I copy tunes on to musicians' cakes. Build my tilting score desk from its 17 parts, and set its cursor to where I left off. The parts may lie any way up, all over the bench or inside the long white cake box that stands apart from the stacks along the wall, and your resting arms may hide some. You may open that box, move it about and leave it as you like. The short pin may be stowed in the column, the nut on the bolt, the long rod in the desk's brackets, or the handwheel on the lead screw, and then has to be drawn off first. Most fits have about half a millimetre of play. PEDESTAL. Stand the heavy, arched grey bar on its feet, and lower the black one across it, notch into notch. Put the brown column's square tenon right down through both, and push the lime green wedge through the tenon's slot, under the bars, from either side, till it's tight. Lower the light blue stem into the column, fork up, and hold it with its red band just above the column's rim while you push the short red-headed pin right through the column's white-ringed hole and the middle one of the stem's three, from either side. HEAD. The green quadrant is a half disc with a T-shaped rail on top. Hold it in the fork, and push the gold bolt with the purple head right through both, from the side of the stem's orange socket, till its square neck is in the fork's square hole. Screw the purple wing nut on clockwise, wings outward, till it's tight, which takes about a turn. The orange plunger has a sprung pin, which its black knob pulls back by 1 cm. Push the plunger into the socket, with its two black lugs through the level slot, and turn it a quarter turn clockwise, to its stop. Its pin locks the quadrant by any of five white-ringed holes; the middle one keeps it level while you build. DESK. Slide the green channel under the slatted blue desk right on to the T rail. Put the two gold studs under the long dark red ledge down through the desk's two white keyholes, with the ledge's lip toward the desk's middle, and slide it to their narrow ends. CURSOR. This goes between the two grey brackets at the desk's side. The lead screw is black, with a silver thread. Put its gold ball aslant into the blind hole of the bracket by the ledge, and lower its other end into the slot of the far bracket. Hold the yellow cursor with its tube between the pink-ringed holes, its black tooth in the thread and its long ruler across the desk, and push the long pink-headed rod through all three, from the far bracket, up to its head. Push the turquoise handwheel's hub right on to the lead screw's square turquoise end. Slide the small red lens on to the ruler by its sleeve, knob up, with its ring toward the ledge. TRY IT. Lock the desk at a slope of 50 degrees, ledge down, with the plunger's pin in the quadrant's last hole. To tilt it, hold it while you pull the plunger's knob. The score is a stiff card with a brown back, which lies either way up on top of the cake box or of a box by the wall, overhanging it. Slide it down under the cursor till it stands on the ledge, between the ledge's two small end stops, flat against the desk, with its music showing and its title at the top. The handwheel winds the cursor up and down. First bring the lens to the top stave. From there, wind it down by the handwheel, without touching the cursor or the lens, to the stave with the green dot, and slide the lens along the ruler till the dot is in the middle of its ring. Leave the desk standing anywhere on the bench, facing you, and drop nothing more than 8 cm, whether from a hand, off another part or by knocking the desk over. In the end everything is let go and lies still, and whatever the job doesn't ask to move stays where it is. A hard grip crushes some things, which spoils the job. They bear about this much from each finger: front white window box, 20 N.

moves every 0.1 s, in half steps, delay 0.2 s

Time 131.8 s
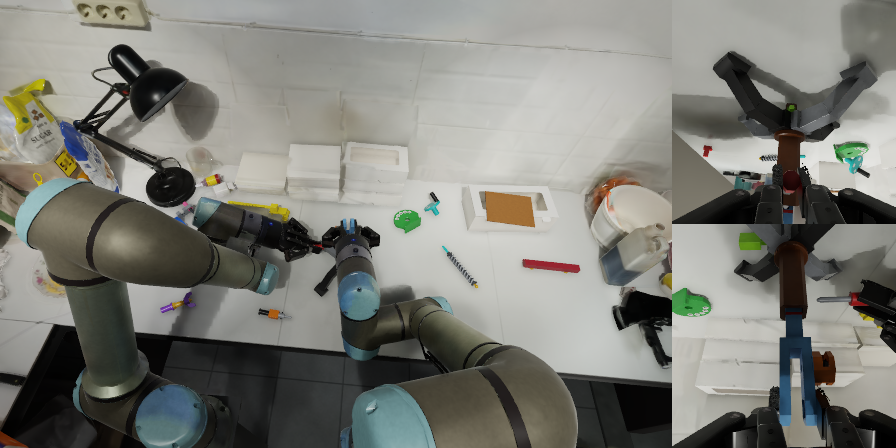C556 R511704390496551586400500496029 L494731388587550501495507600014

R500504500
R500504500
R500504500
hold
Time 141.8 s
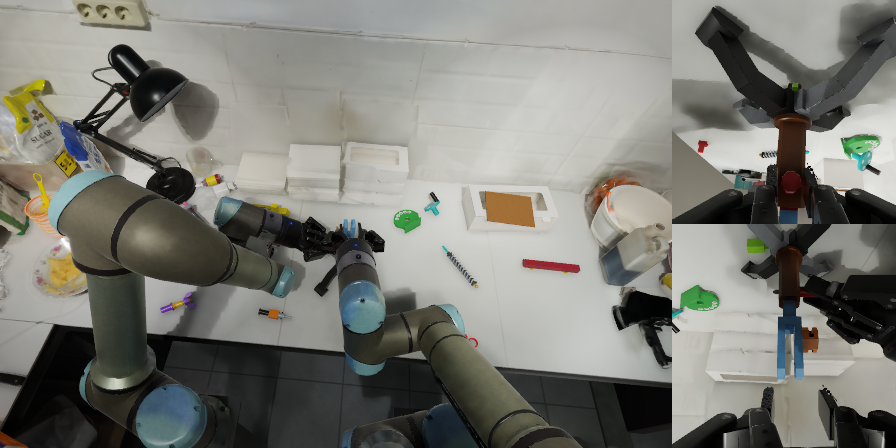C556 R512693380496551586400500496039 L506731388587550500496507600023

L478486501
L476484501
L476484499
L484488499
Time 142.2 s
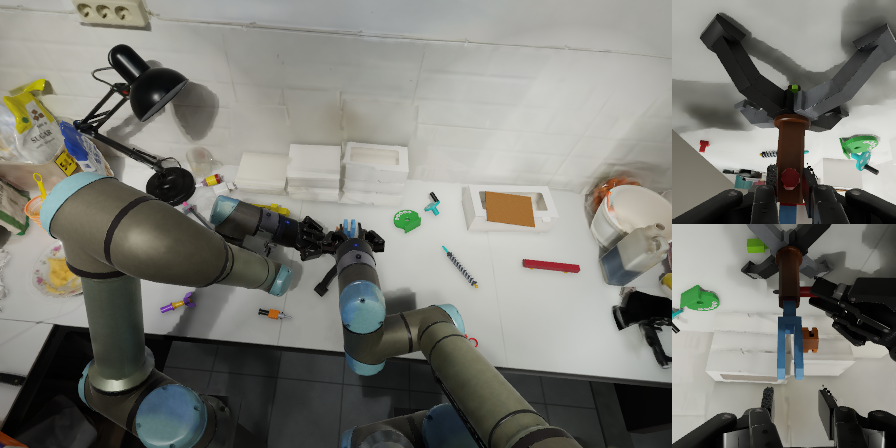C556 R512693380496551586400500496039 L503729388587550500496507600023

L474458499500500500508
L462426502500500500508
L468436502502500500507
L488472503
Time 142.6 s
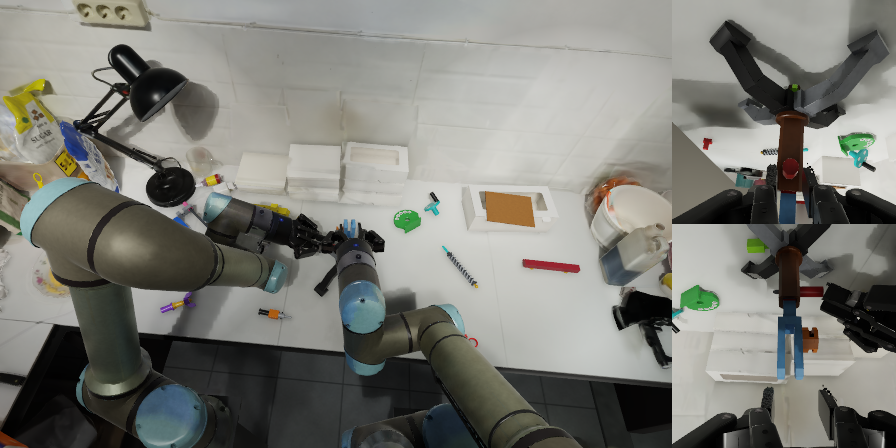C556 R512693380496551586400500496039 L498723388587550499496508600030

hold
hold
L498500500498498500500
L492500502492494502500
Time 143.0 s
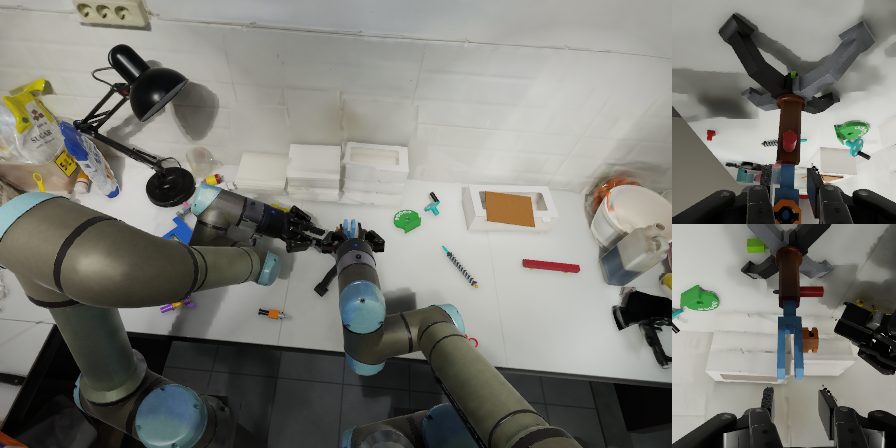C556 R512693380496551586400500496039 L496719388587550500496507600031

L482502503484486505500
L472502503476478509500
L464504502471470511500
L456506502465466514500
L448508501461460514500
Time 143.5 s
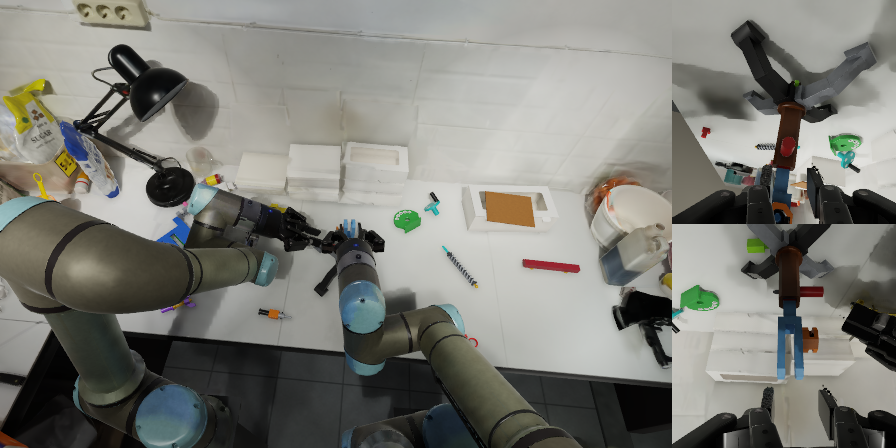C556 R512693380496551586400500496039 L492720389584554503483520597031

L440510497457454516500
L436510493455448516500
L429512491455446516500
L427514490455444514500
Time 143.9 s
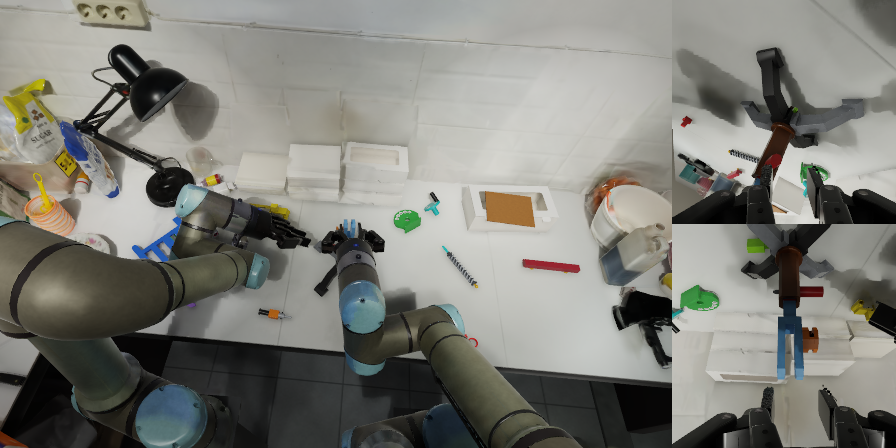C556 R512693380496551586400500496039 L482722388576564510455541579031

L423514486455442514500
L423514482457440512500
L425514480461442512500
L427514478465444512500
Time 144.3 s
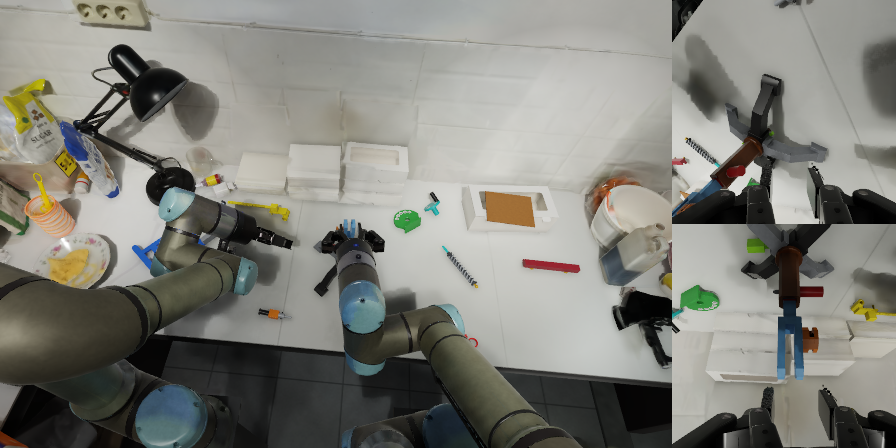C556 R512693380496551586400500496039 L468725386565575516428554543031

L431514477468446510500
L437512477472450509500
L445512481476456507500
L455508482482466505500
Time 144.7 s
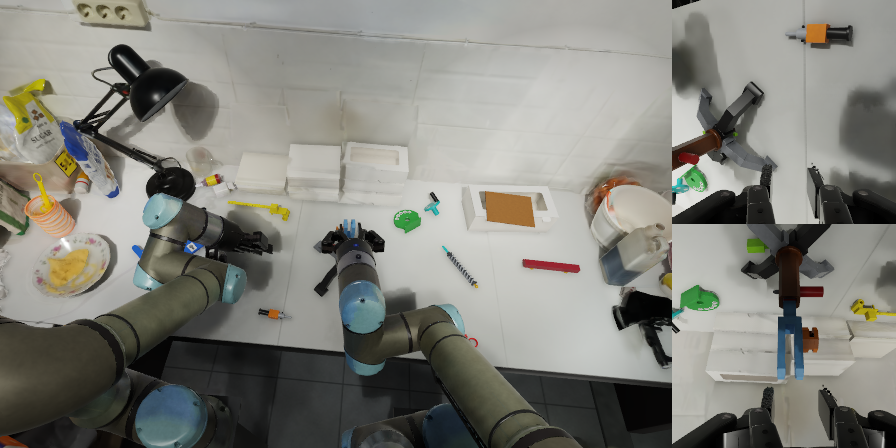C556 R512693380496551586400500496039 L456727382553582520416554504031

L465508486486474503500
L480504491492484502500
L490502497496494502500
hold
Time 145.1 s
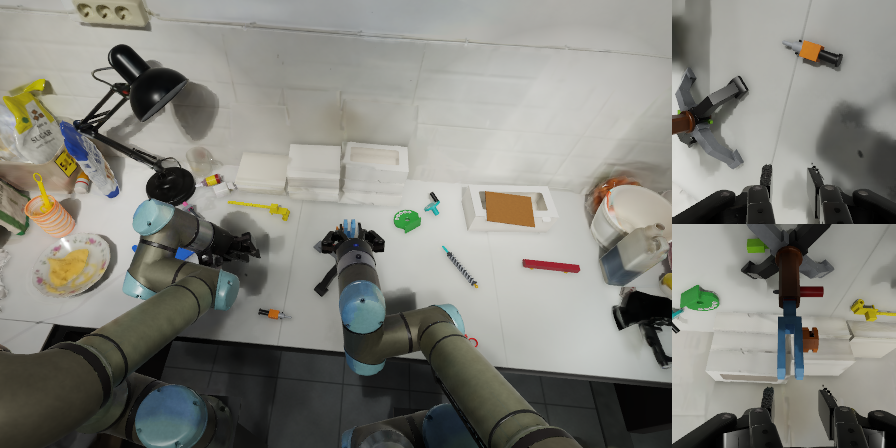C556 R512693380496551586400500496039 L449729379547586520415551483031

hold
hold
hold
L490500502498494498500
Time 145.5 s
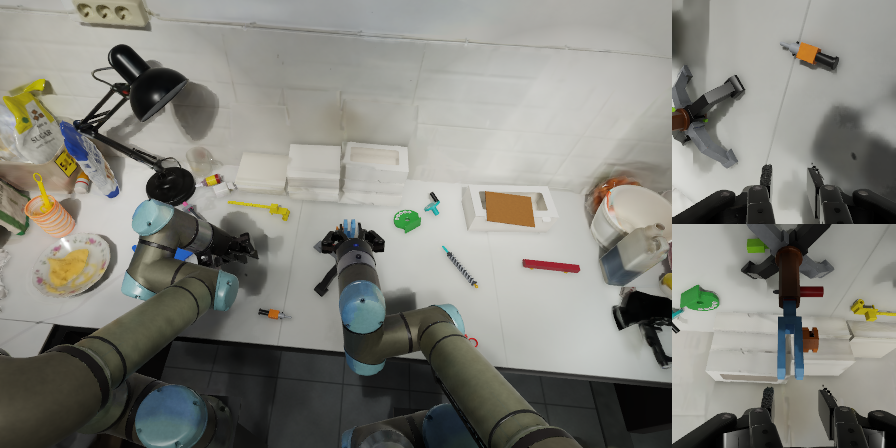C556 R512693380496551586400500496039 L448729379547586520415550483031

L456510502488476499500
L410524500476454495500
L367538491462430492500
L339546476455414488500
L320548459449400484500
